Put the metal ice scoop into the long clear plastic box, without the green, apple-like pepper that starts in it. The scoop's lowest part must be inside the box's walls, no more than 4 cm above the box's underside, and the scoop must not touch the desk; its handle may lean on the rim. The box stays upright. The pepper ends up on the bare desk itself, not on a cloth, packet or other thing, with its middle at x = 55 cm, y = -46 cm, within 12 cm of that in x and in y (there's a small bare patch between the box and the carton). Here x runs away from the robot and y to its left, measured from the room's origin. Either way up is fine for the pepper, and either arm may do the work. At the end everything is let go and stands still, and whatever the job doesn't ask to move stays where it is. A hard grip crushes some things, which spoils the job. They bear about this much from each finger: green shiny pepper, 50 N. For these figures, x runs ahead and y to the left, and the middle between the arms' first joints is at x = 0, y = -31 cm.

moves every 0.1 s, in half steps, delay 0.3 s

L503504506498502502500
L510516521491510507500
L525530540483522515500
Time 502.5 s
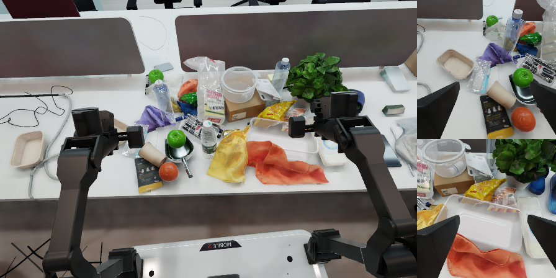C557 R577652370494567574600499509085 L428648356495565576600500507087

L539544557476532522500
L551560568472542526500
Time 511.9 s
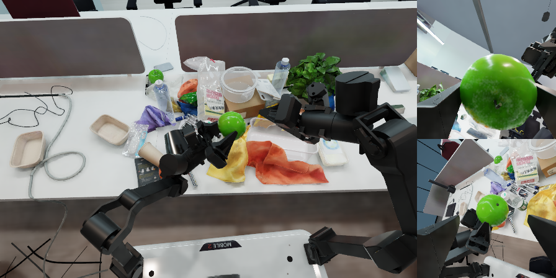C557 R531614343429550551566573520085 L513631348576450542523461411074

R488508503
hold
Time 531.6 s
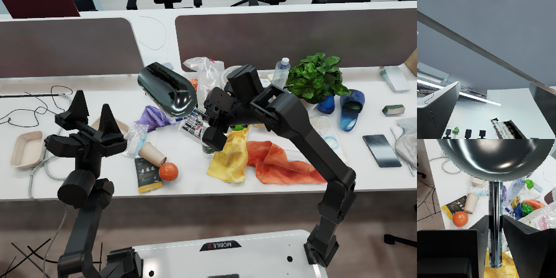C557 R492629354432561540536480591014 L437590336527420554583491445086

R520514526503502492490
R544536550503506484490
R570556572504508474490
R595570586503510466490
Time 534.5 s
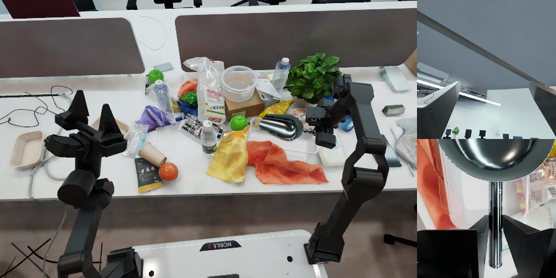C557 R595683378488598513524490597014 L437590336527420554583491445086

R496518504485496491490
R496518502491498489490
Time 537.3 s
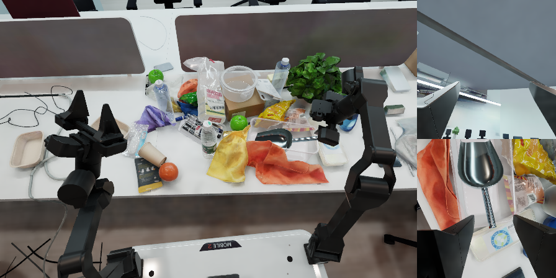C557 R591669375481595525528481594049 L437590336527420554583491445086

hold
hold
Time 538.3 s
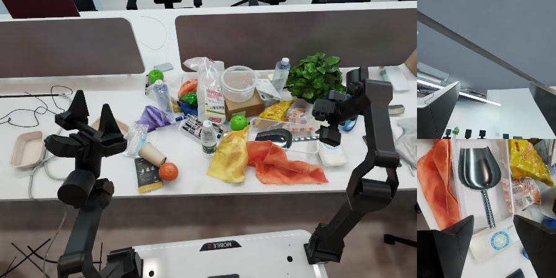C557 R591667374479594527529479593050 L437590336527420554583491445086

hold
hold
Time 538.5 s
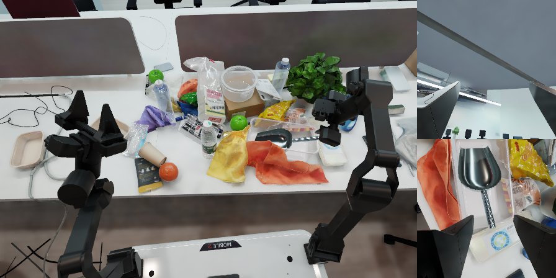C557 R591667374479594527529479593050 L437590336527420554583491445086

hold
hold
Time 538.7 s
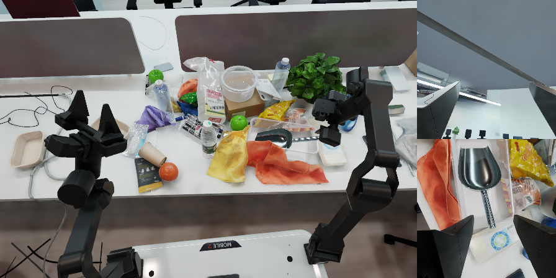C557 R591667374479594527529479593050 L437590336527420554583491445086

done
